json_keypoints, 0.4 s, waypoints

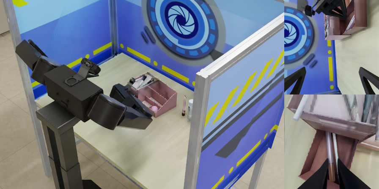R 478 174 60, 54 28 -79, 20 -96 -20, 16. L 394 350 129, 83 -53 -19, -19 6 -98, 97. Camera -744 -1095 1513, 57 53 -63, 69 -73 0
{"right": {"points": [413.1, 140.8, 155.1, 474.4, 191.4, 63.4, 481.5, 156.8, 56.2]}, "left": {"points": [294.9, 414.1, 151.7, 383.1, 354.0, 71.5, 404.9, 346.9, 186.3]}}

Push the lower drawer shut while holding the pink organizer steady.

{"right": {"points": [398.9, 125.7, 196.0, 462.9, 179.9, 107.3, 472.2, 136.0, 98.8]}, "left": {"points": [278.2, 357.7, 134.0, 375.4, 310.6, 55.5, 394.9, 304.3, 170.8]}}
